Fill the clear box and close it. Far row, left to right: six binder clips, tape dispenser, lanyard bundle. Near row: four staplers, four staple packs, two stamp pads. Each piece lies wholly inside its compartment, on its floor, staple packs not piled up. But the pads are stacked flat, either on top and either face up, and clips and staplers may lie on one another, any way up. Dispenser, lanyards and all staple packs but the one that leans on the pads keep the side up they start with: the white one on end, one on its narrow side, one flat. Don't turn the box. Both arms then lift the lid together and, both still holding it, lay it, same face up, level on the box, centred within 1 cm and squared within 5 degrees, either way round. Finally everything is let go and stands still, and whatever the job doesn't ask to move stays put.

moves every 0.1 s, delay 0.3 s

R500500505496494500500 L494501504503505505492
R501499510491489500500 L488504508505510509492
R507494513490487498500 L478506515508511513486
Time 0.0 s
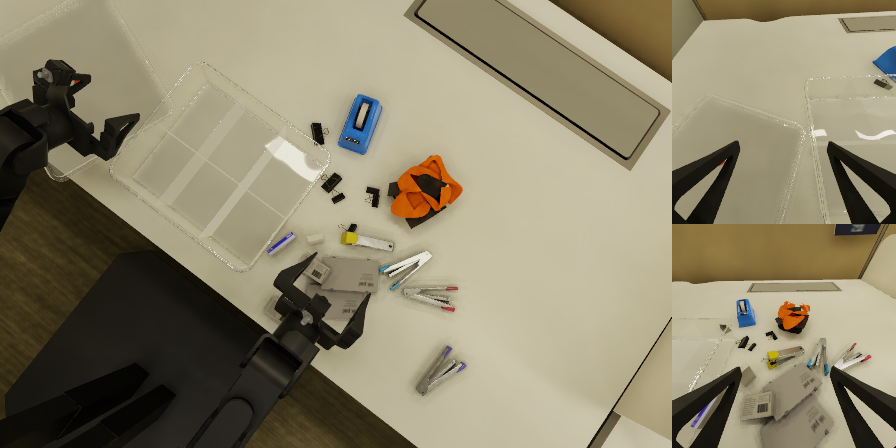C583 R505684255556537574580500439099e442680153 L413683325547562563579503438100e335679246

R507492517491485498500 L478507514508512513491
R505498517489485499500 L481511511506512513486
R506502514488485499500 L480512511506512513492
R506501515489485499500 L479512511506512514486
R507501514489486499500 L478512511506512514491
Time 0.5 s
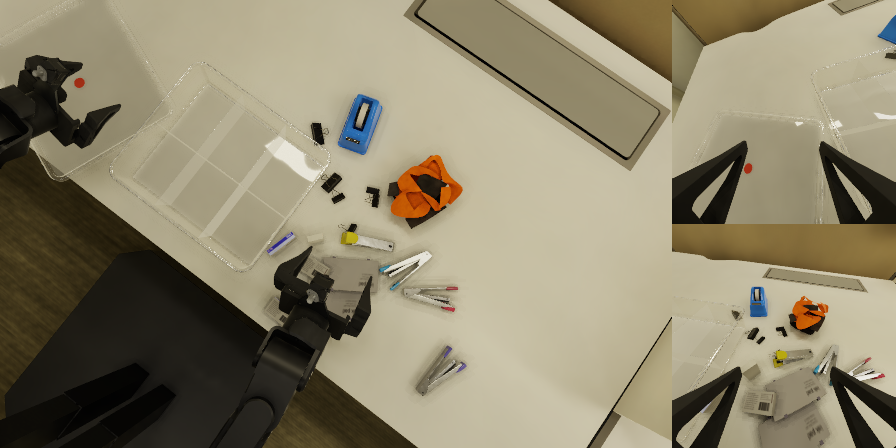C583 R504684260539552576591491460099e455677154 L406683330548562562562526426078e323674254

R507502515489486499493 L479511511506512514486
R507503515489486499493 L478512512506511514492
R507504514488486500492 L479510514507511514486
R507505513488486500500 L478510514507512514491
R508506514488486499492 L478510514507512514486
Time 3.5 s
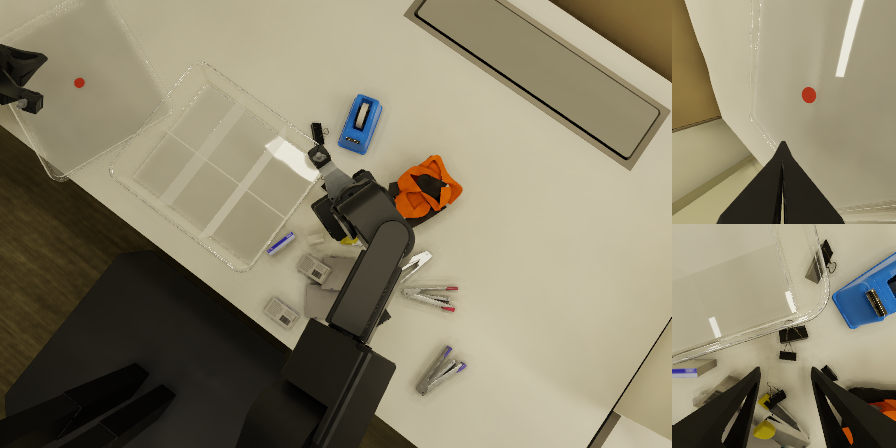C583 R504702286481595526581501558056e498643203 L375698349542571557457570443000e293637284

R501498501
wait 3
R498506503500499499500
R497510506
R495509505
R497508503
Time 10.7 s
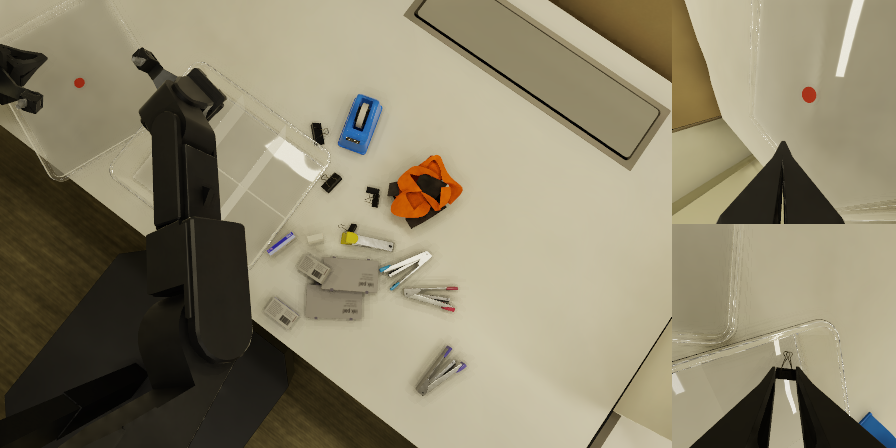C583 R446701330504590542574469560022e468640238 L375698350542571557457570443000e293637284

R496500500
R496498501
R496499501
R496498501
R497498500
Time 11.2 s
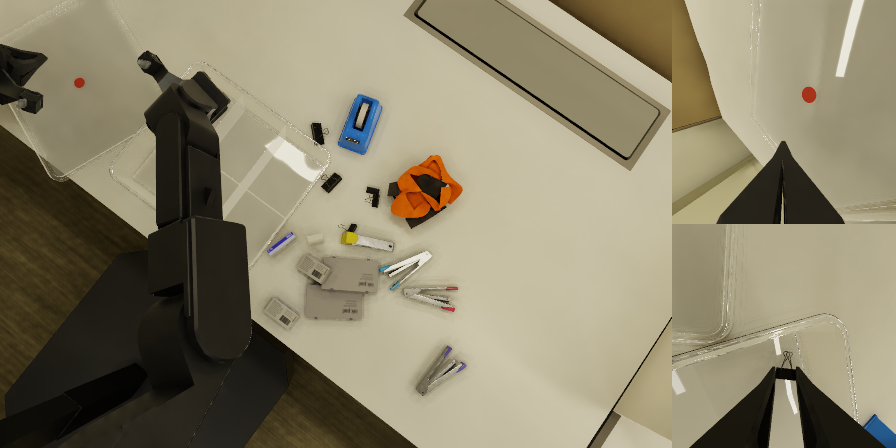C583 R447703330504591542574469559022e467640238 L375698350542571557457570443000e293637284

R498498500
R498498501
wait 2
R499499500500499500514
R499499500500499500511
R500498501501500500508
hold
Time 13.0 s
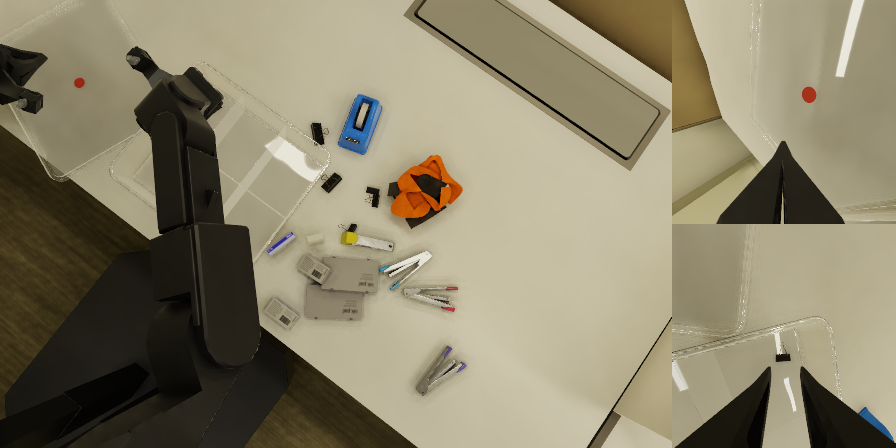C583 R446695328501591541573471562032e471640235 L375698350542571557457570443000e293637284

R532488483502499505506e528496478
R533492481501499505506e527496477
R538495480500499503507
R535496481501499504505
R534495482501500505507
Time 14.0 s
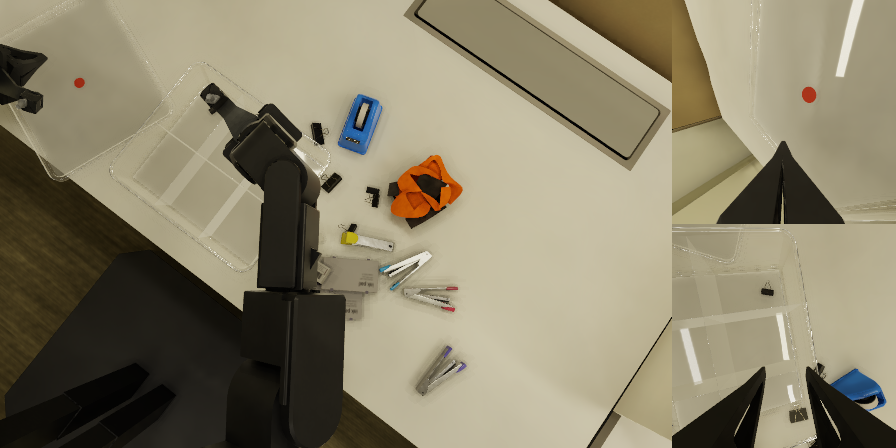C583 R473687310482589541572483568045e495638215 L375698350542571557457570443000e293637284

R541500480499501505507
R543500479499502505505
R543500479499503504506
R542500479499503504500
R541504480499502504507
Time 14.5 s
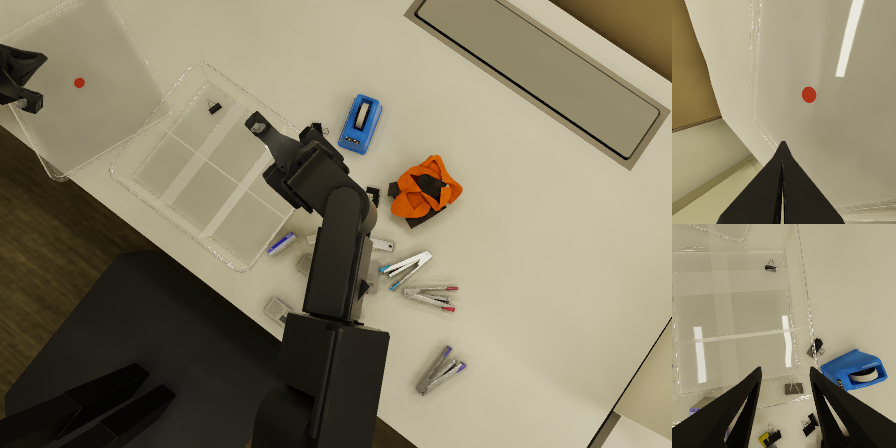C583 R486686300472587541568489572054e502634207 L375698350542571557457570443000e293637284

R542507480499502504505
R531518487498503502500
R520525494498504500500
R507527497497502501500
R501517499
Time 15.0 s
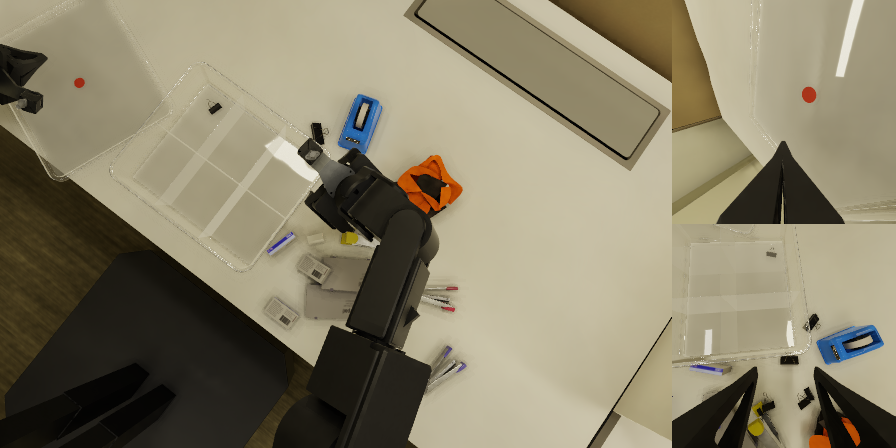C583 R502687292463583542568494573063e507628204 L375698350542571557457570443000e293637284

R501513501
R503511502
R503514501
R501512501
R502510501
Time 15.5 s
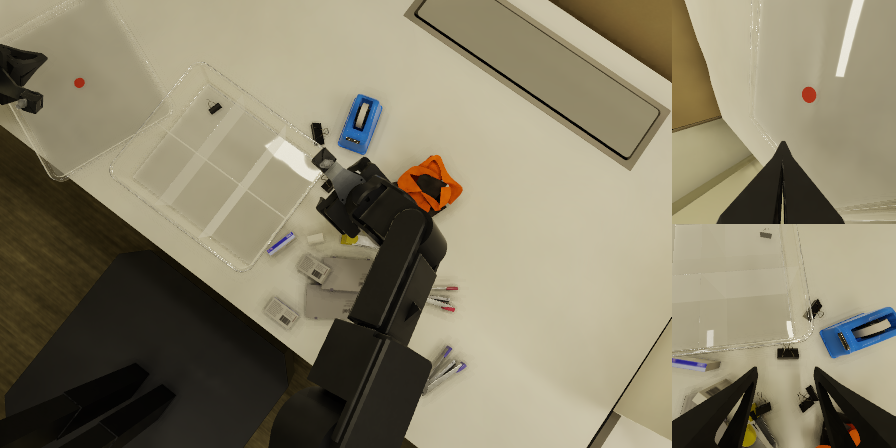C583 R503695291462583541568496573063e506628206 L375698350542571557457570443000e293637284

R503510501
R503510500
R503509501
R503507500
R504505499
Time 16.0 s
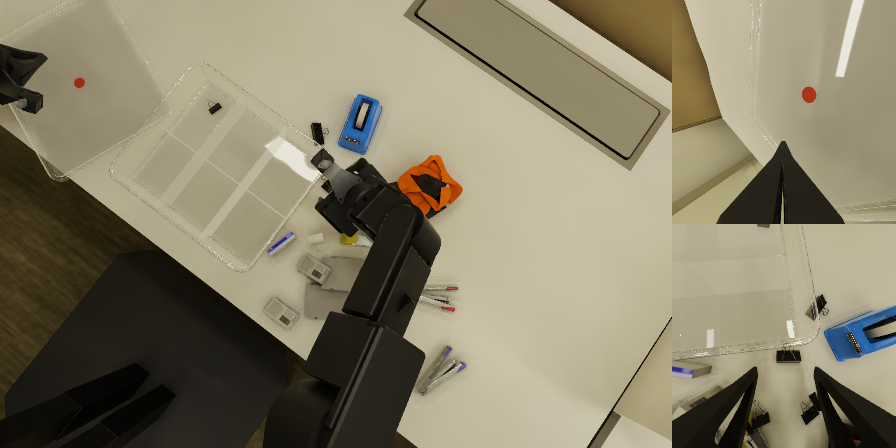C583 R502699292462583541569496573063e504628209 L375698350542571557457570443000e293637284

R504502500
R504502499
R504502499
R503501500
R502501500
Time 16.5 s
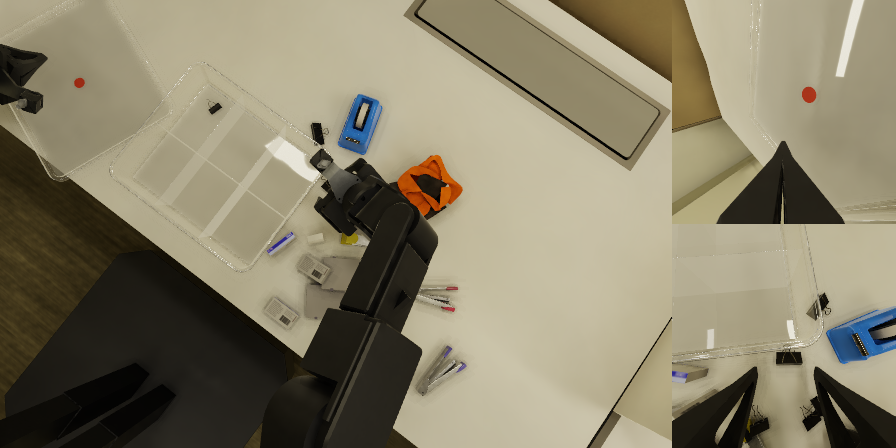C583 R502701292462583541569496573063e504628210 L375698350542571557457570443000e293637284

hold
hold
hold
R499504503
R498508506500501500500
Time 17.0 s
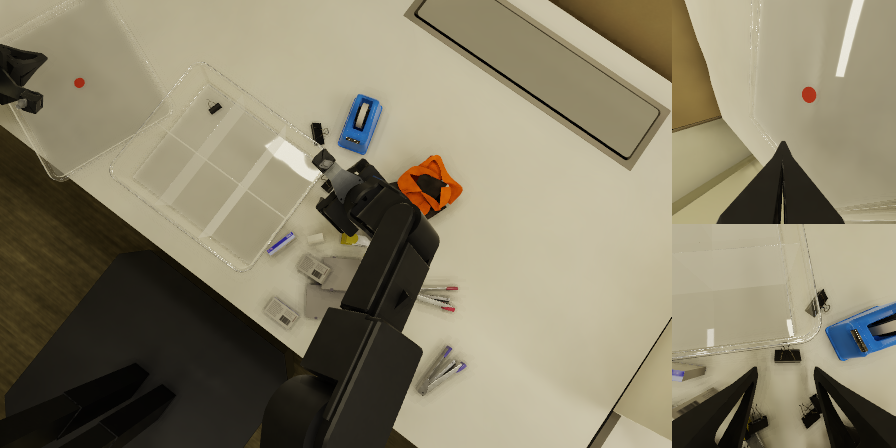C583 R502701292462583540569496572063e504628210 L375698350542571557457570443000e293637284

R496510505
R497507502
R499506500
R501506500
R498507501
R497508502
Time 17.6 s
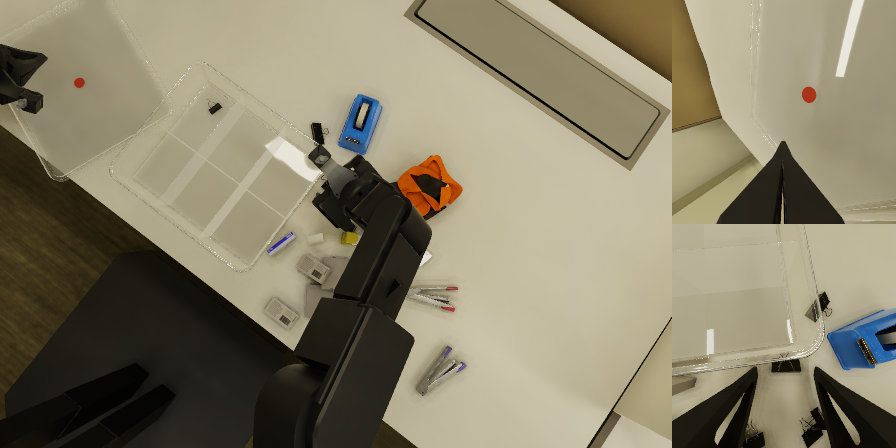C583 R501704295463583541570496571063e501628214 L375698350542571557457570443000e293637284

R498506502
R500504500
hold
R501501498
R501501498
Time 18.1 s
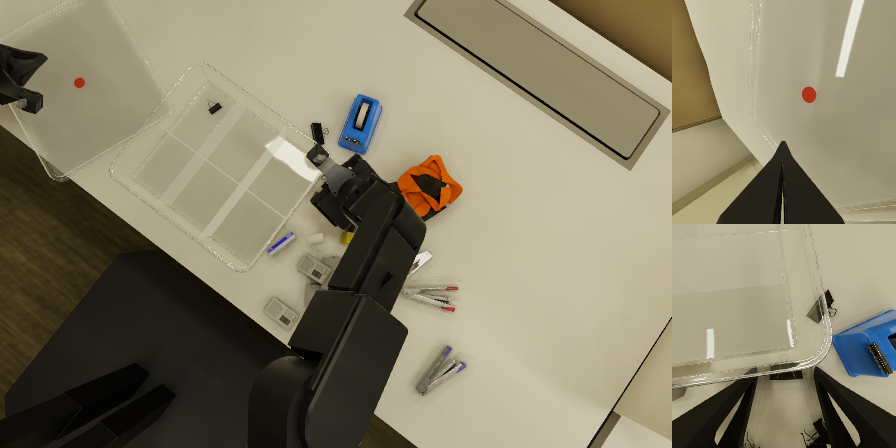C583 R500706296463583541570496572063e500628216 L375698350542571557457570443000e293637284

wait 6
R500499499
R500498499
R500498500501500500462
R500498501501500500462
R499499500501500500476
R499499500501500501491
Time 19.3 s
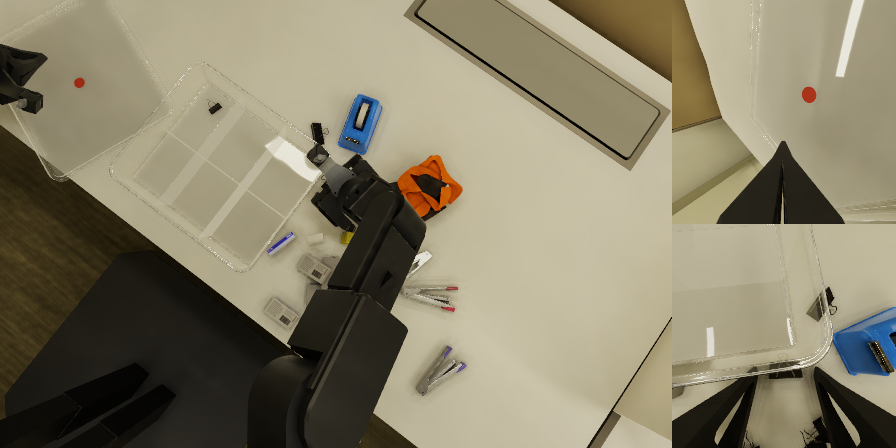C583 R500707296464584540570496572056e500628217 L375698350542571557457570443000e293637284

R499499500501500501491
R500500499500501500491
R502492497
R504483496
R505473495
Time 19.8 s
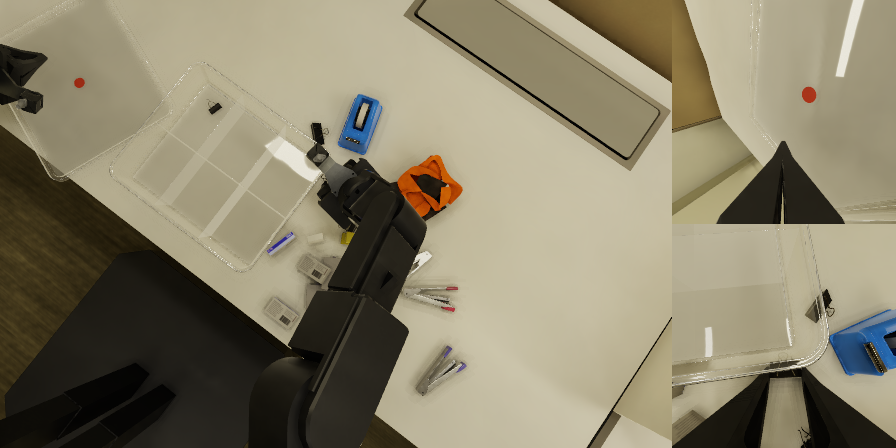C583 R501706296465584540570495572035e501628215 L375698350542571557457570443000e293637284

R503466496
R499457500
R496454502
R486464508
R479476512502499498490
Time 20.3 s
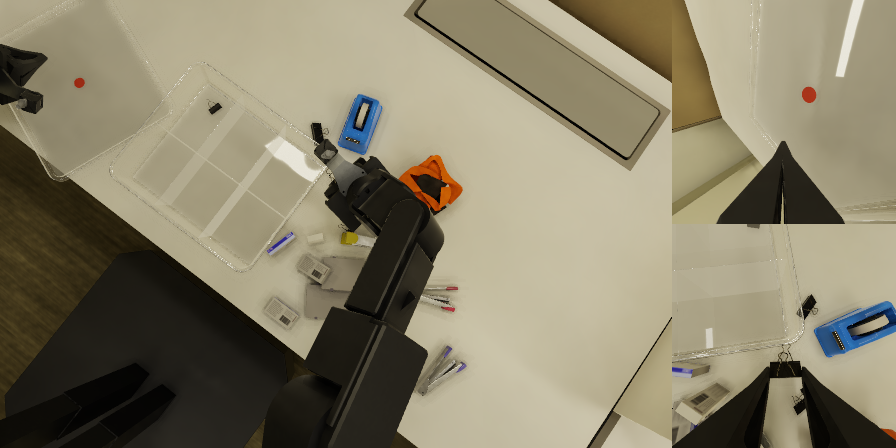C583 R504692294465585540571496570035e505627208 L375698350542571557457570443000e293637284

R468489514501500498490
R461498515500499498490
R455503516500498499490
R453500519501498499490
R455500518500498498490
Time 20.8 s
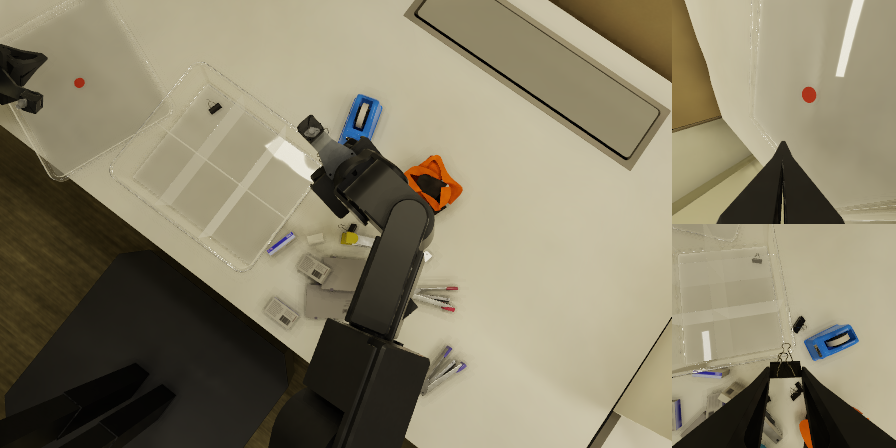C583 R499680297470586541572493569035e506628205 L375698350542571557457570443000e293637284

R457501517500499498490
R457501518500499499490
R457504517499498498490
R458506518499499498490
R459507518499499497490
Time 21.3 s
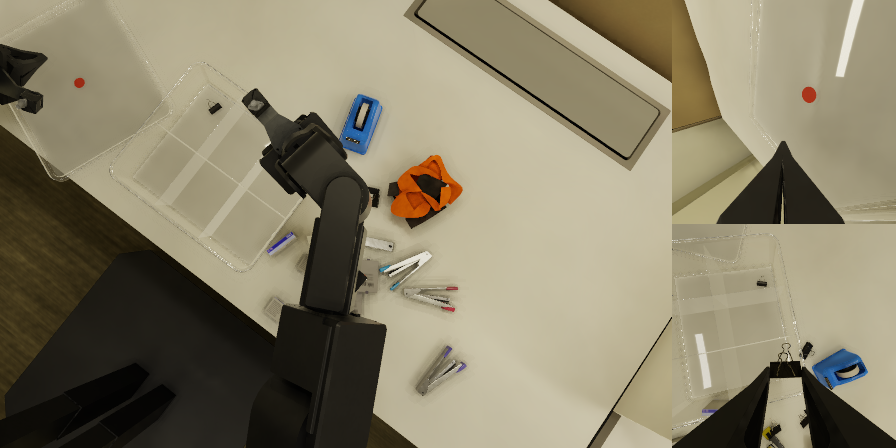C583 R481679307475587542574489567035e499634212 L375698350542571557457570443000e293637284

R460508517498499497490
R461507517498499497490
R462508518498500497490e474509522
R464509518498500497490e473508522
R463511517498501499490
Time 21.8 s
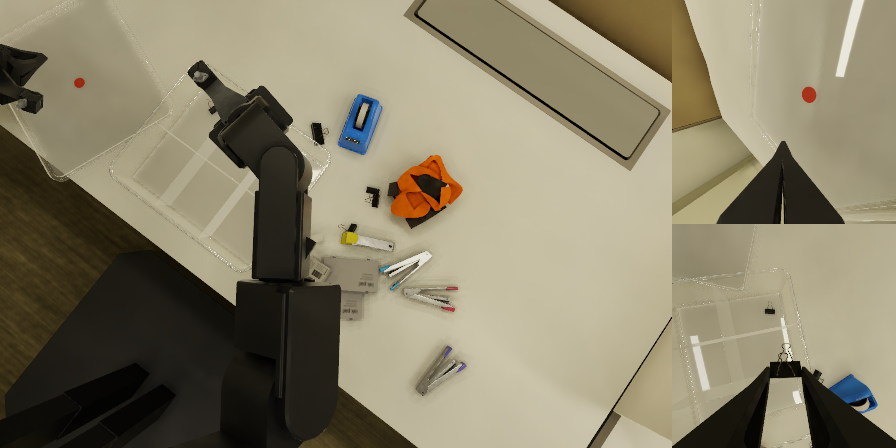C583 R464679316479588542574486566035e490637221 L375698350542571557457570443000e293637284

R467511517497502498490
R471516515497502497490
R472520515497501497490
R482527508497500498490
R493531501497500498490
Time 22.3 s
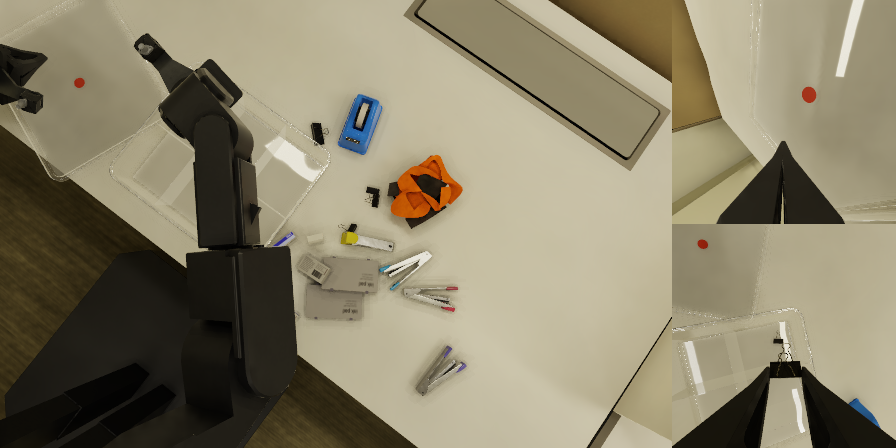C583 R449681326485589542575483564035e480638230 L375698350542571557457570443000e293637284

R502530497497501498490
R503523496497501499490
R500521495497501499490
R499520496
R497521496e497498503
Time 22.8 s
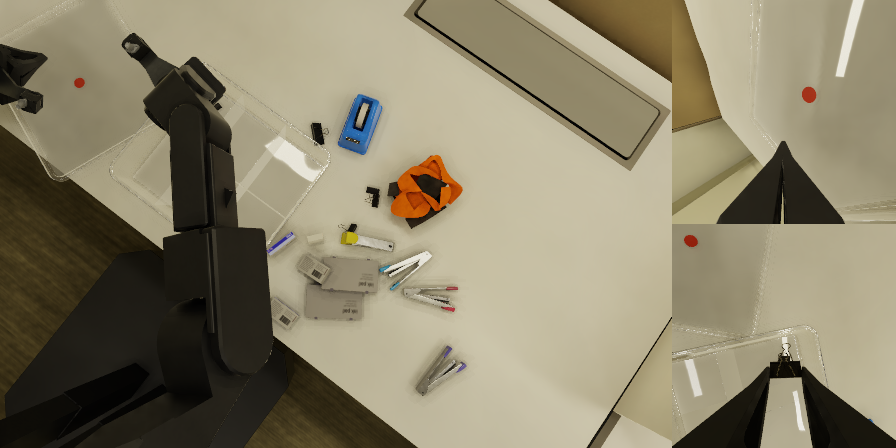C583 R444689329485590542574482564035e474638235 L375698350542571557457570443000e293637284

R496520495497500499490e497497504
R498516496497500499490
R501512499
R500512499
R498511499
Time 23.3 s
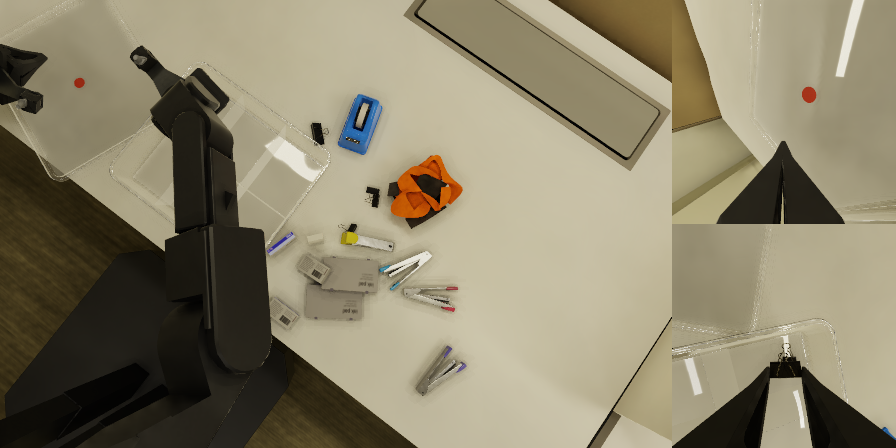C583 R444696328486590541574482564035e473638235 L375698350542571557457570443000e293637284

R496508499
R496505500
R498504500
R497504500
R497503500
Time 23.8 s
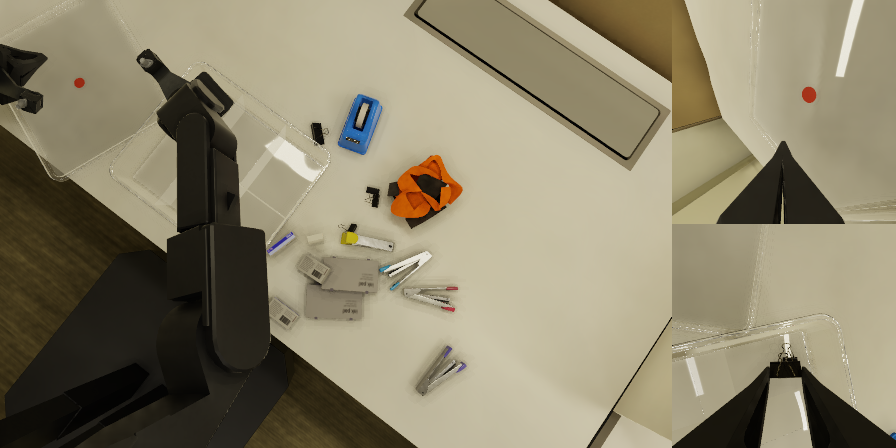C583 R445699328486590541575483564035e473638236 L375698350542571557457570443000e293637284

R497503500
R498502500
R500502499
R501502499
hold
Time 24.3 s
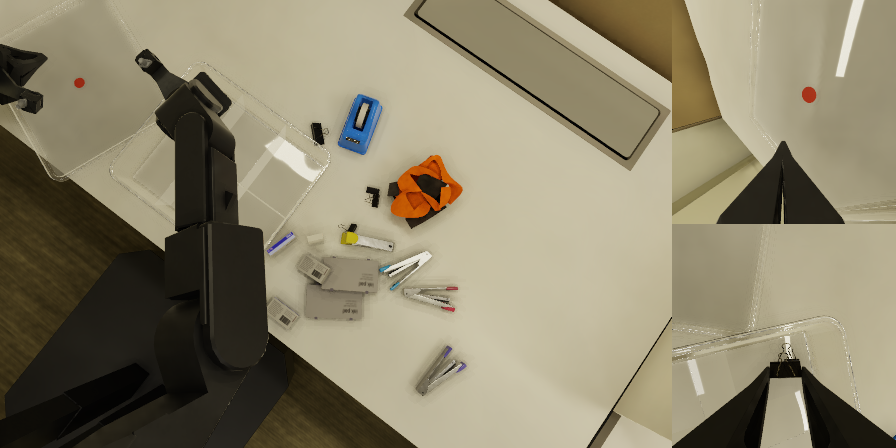C583 R444699328486590540575483564035e472638236 L375698350542571557457570443000e293637284

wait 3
R500500500500499500514
R500500500500500500512
R501500500500500500508
hold
hold
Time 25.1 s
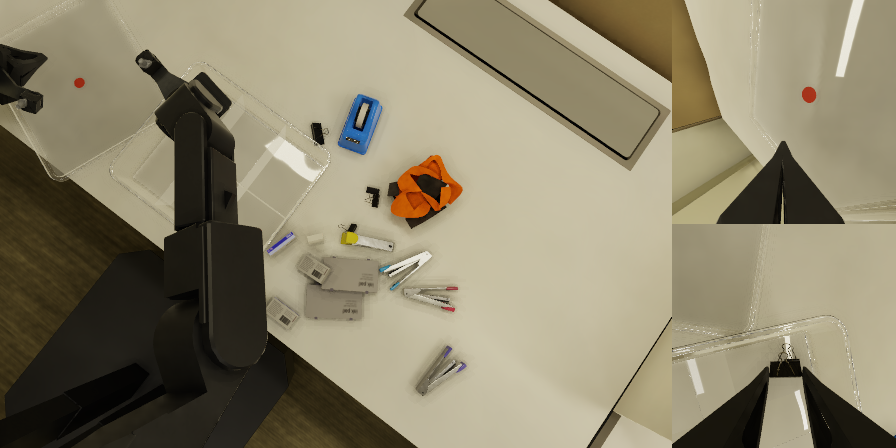C583 R444700328486591540575483564045e472638236 L375698350542571557457570443000e293637284

hold
R500493500
R500486500
R500474500
R499465501
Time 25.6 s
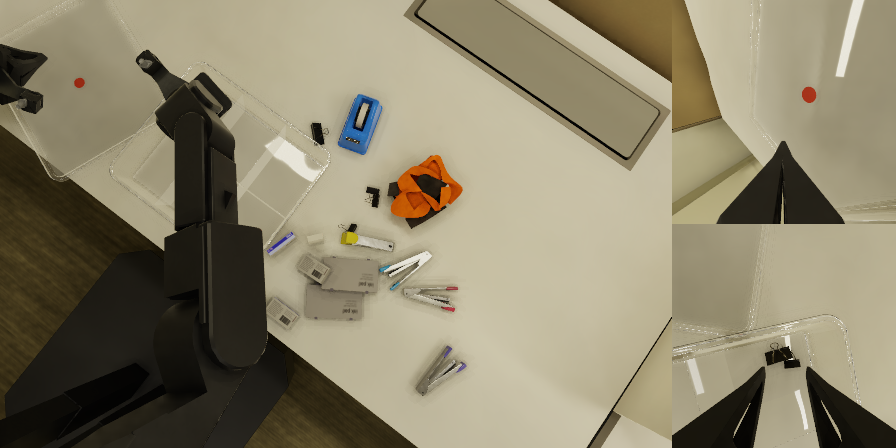C583 R445700327487591539575483564045e473638236 L375698350542571557457570443000e293637284

R512469494501497500500
R523476487499494498500
R532482484499495496500
R534486483499495496500
R528487482498494497500
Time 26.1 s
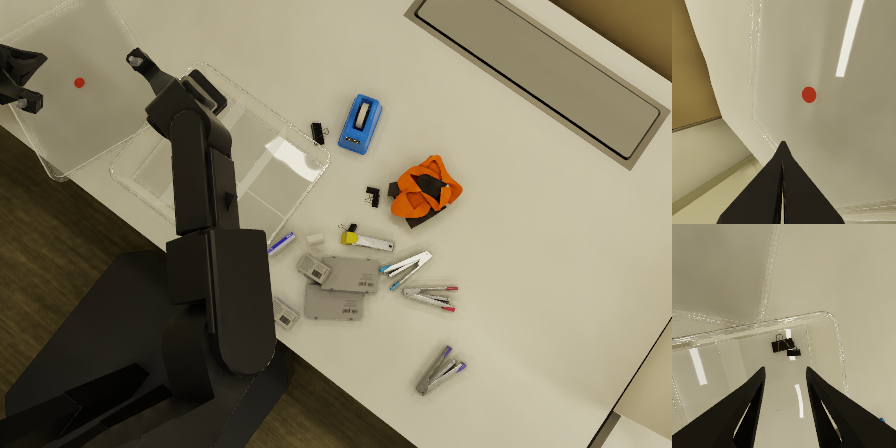C583 R446692323487593534570484569045e477638233 L375698350542571557457570443000e293637284

R528488482498494497500
R528488483499493497500
R530490482498494496500
R530491481497494496500
R528491481497494496500
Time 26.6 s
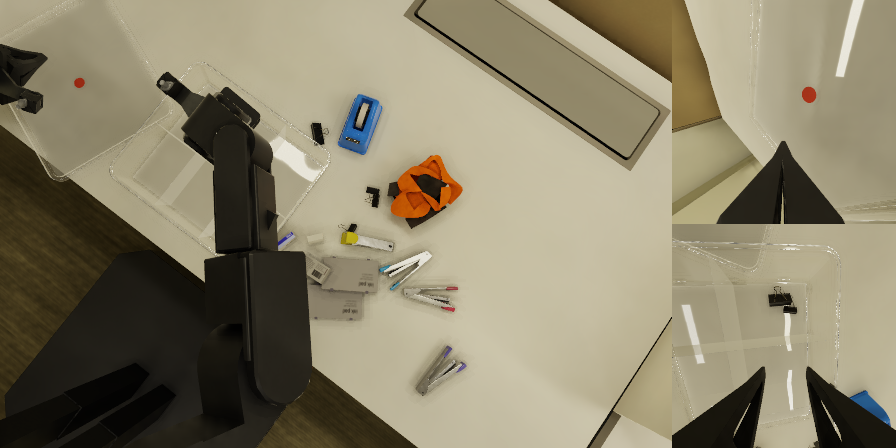C583 R461691312490596527562485577045e487635227 L375698350542571557457570443000e293637284

R529491481498494496500
R528492480498493496500
R529492480497493496500
R527491481497494496500
R528491482498494496495
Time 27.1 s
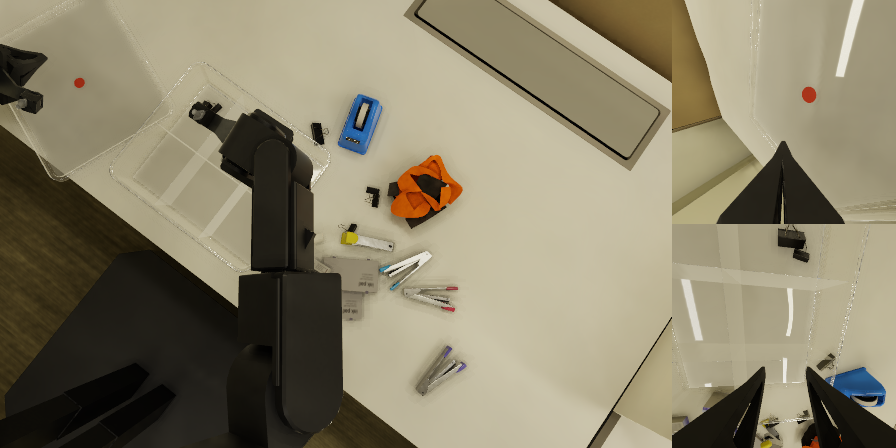C583 R474691302495598519553487584045e494631221 L375698350542571557457570443000e293637284

R528492480498493496495
R530493479497494496500
R531492480497494495500
R531492481497494495500
R531493481497494495500
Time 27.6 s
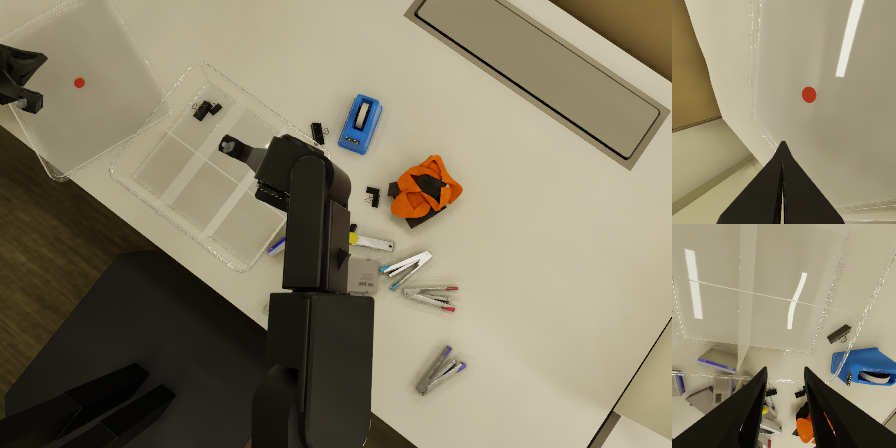C583 R488690290499599510541491591041e502626215 L375698350542571557457570443000e293637284

R532494480497494495500
R531494479497494495500
R531494479497495495500e513478490
R531493479497495495500e513475491
R523491487498495494500
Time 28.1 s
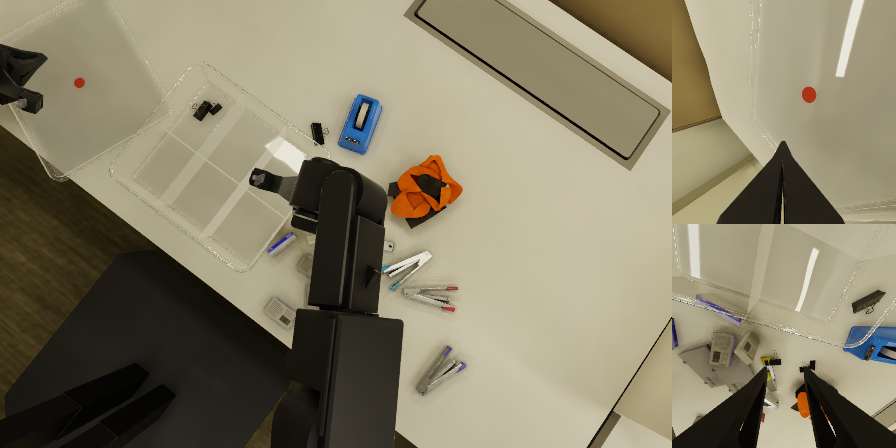C583 R500690281505600504530495595041e506622211 L375698350542571557457570443000e293637284

R515495491499496497500
R512501490498495498500
R512500491498496498500e505481500
R511496494500498498500e506478501
R511497496500498497500
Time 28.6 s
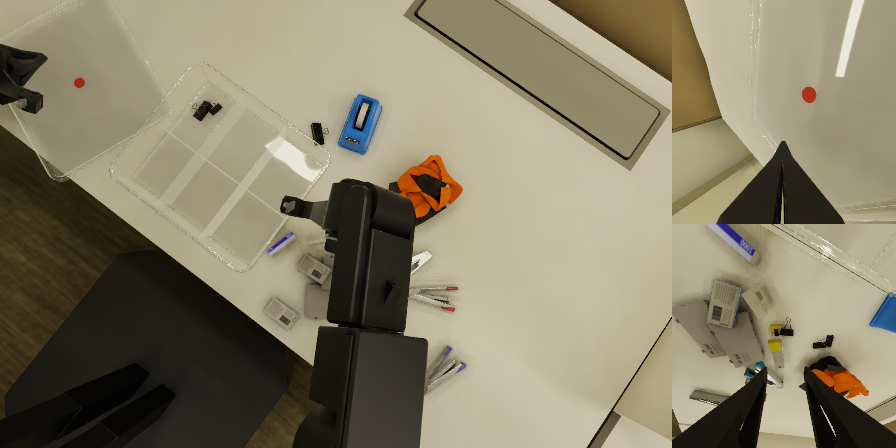C583 R512691272511599498522499598041e510615207 L375698350542571557457570443000e293637284

R503503499
R502507499
R501507498
R501507498499499500500e499492505
R501507498e499491507
